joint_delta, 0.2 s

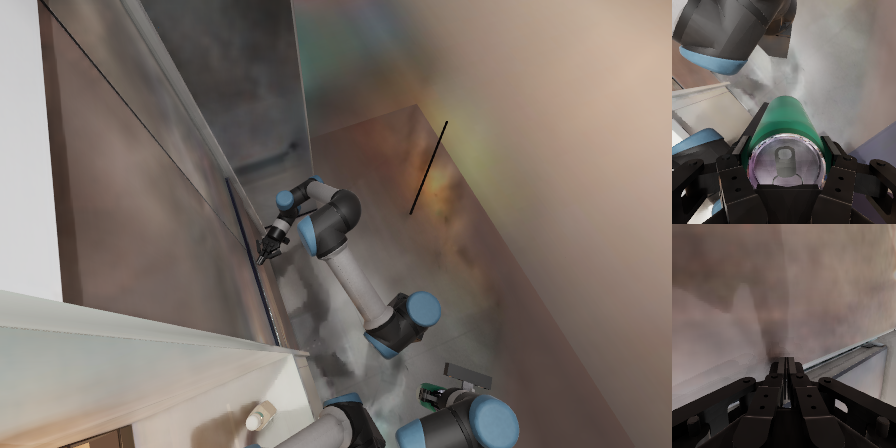R joints -208 -25 69 -44 -27 0, 653 -202 215, 2 100 0, -100 2 0, 1. L joints -316 -124 104 -70 -90 -53, -73 -12 652, 0 -1 -100, -99 -12 0, 59. Camera 200 10 1546, 16 -35 -92, -91 -42 0

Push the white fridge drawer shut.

R504502496503503499499 L500500500500500500460
